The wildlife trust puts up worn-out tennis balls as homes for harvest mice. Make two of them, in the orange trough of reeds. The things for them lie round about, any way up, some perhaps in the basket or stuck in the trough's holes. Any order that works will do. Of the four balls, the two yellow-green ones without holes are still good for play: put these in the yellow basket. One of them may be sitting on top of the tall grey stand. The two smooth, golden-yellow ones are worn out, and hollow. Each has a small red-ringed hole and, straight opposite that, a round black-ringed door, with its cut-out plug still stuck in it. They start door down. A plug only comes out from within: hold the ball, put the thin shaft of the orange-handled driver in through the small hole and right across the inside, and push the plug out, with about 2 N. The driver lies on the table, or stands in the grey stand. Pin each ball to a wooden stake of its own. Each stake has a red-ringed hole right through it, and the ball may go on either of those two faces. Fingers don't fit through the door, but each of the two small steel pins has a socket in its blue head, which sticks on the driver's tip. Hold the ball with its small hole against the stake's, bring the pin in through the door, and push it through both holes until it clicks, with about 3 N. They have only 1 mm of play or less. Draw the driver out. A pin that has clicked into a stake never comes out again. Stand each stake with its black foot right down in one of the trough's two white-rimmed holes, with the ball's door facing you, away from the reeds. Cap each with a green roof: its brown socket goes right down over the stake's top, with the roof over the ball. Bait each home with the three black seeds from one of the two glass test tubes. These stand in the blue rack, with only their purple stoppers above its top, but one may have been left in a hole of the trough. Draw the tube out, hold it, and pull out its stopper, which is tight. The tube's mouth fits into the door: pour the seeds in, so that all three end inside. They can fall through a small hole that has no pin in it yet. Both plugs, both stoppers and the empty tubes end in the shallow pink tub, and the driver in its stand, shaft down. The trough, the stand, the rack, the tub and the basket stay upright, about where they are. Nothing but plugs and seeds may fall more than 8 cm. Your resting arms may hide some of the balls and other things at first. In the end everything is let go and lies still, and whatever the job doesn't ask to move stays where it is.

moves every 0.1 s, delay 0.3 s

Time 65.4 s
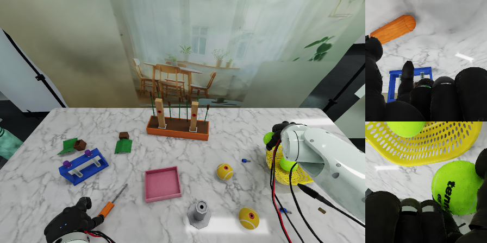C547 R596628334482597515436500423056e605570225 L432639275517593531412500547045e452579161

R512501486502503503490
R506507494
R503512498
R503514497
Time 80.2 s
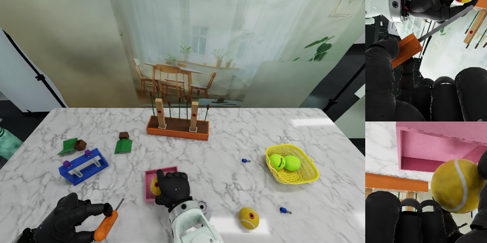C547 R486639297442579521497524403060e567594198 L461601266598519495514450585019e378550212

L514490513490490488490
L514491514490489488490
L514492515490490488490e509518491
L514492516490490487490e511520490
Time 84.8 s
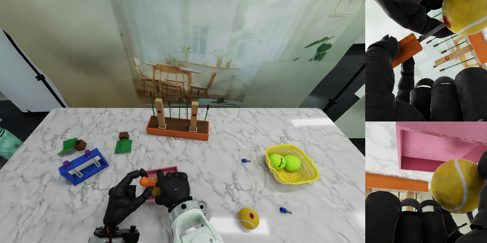C547 R486639297442579521497524403060e567594198 L478611290589479540459497591019e401580204

L501507502
L501506502
L501505502
L502506502
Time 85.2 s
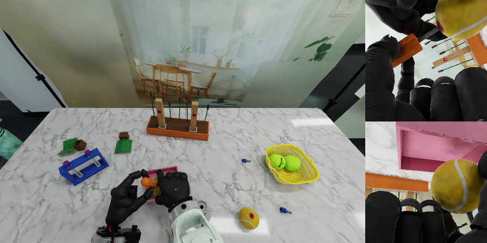C547 R486639297442579521497524403060e567594198 L478613291589479540459497591019e403582203

L501506502
L501505502
L502504502
L502502501
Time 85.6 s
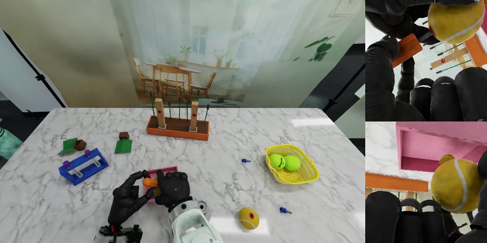C547 R486639297442579521497524403060e567594198 L479616291589479540459497591019e405583204

hold
hold
hold
L498486496
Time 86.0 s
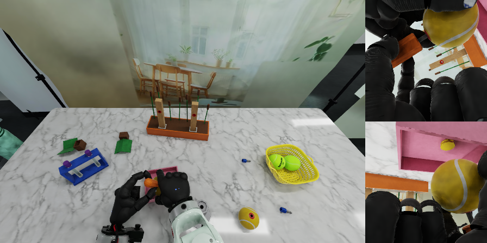C547 R486639297442579521497524403060e567594198 L479617292589479540459497591019e405584204

L496474492501501499490
L496473492
L497479494
L497482494
L498485495
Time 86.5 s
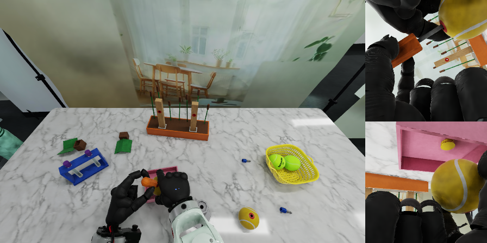C547 R486639297442579521497524403060e567594198 L479611290589478539459497591019e402581203

L498488496
L499492498
L499493498
L498493498
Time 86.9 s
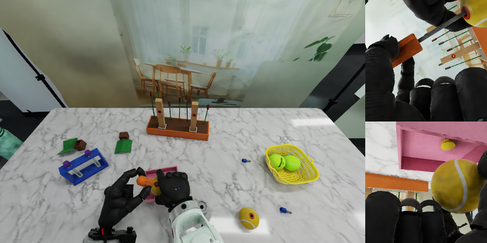C547 R486639297442579521497524403060e567594198 L478604288589478539460497591019e398578202

L498492498
L498493498499499501490
L498493498
L499495499
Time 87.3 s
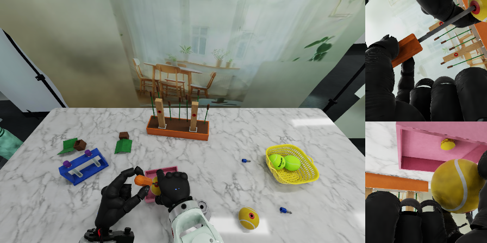C547 R486638297442579521497524403060e567594198 L477601287589478539460497591019e396576201

L499498500
hold
hold
hold
